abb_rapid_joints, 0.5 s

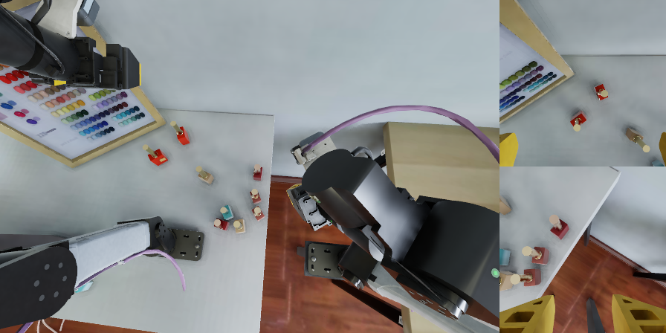R joints 57 43 52 -66 14 20, 135 -93 202, 48 32 -82, 55 -83 0, 35. L joints 12 77 97 -84 5 11, 273 274 302, 44 1 -90, 0 -100 -1, 93. Camera 29 -21 606, 31 9 -95, 10 -99 -6
T_ROB_R: MoveAbsJ [57.4,43.5,52.4,-66.1,13.6,19.6], vmax, fine, tool0;
T_ROB_R: g_MoveTo 34.8;
T_ROB_L: MoveAbsJ [12.3,77.4,96.9,-83.7,5.0,10.7], vmax, fine, tool0;
T_ROB_L: g_MoveTo 93.0;

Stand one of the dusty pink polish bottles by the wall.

T_ROB_R: MoveAbsJ [81.7,44.1,40.7,-53.1,27.3,34.9], vmax, fine, tool0;
T_ROB_R: g_MoveTo 34.0;
